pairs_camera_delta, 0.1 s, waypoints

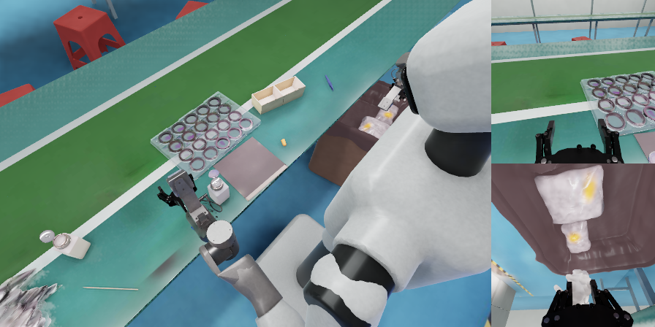R 716 -322 1232, 36 15 92, -69 -62 37, 28. L -213 57 767, -59 -49 64, 79 -53 32, 70. Camera 821, 0 -53 -85

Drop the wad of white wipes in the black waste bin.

R: position x=+2 y=+3 z=+3 rotation rx=-0.1 ry=+0.3 rz=-0.5 grip=+42
